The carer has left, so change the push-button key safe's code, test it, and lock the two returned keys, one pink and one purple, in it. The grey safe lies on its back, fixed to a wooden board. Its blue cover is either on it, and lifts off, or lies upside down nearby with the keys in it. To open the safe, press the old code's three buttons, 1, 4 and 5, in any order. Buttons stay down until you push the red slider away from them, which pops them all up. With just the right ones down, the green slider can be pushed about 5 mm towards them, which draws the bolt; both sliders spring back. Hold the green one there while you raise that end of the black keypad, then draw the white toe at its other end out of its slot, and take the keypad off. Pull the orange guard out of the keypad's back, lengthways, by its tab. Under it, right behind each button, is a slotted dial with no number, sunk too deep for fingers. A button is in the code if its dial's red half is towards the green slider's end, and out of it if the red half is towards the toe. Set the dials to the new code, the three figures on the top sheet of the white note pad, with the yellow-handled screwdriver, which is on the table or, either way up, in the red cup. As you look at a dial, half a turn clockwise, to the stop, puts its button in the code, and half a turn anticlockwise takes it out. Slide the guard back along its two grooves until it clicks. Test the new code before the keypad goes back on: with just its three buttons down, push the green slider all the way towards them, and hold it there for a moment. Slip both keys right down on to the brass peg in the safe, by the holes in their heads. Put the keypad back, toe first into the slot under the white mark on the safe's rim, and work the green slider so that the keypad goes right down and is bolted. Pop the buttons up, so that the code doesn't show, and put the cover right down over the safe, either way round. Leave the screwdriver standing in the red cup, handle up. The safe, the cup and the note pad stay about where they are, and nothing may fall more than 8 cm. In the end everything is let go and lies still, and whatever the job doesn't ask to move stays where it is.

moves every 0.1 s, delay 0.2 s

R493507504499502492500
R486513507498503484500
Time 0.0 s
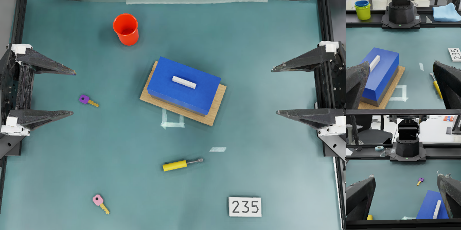C577 R541620290400501498498498600066 L456626292599512499499500400066

R481514509497504480500
R480512511497505480500
R480512511496505480494
R480511511496505480494
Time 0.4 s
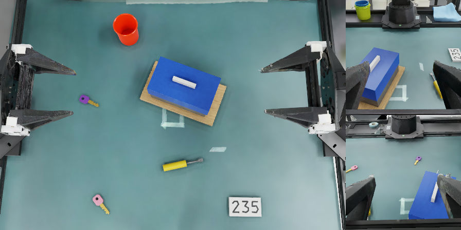C577 R537626292402521501501499600066 L456626292599512499499500400066

R480510511496505480494
R480509510496505480500
R480510510495505480500
R480509510496505480500
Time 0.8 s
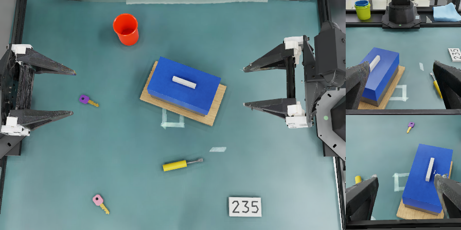C577 R530634296413550505508503600059 L456626292599512499499500400066

R480509511496506481500
R480509511496506481500
R480508511496505481494
R480508511496505481494
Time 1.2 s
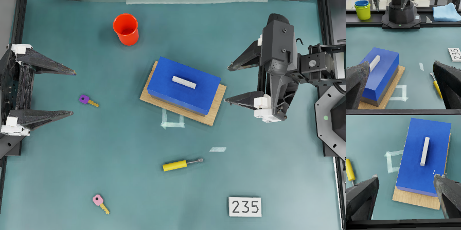C577 R523641300431572507515505599059 L456626292599512499499500400066

R480508510496505481495
R480507510496506481500
R480508511495506481500
R479507511496506482500
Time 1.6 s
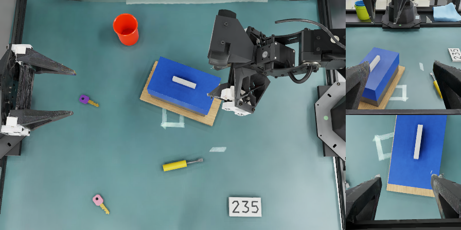C577 R518646303450586507521504598052 L456626292599512499499500400066

R478507512496506482495
R478507511496506482495
R479507510496506483495
R481506509496505485500
